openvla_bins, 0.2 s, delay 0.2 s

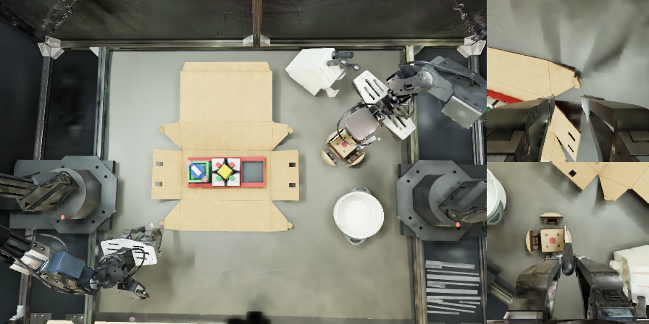R 258 -90 717, -24 25 94, -62 -78 5, 13. L -223 168 801, 35 -27 90, -93 5 37, 27. Camera 860, -3 -10 -99

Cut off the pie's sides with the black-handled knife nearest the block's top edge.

128 129 128 128 128 128 0 128 128 128 128 128 128 110
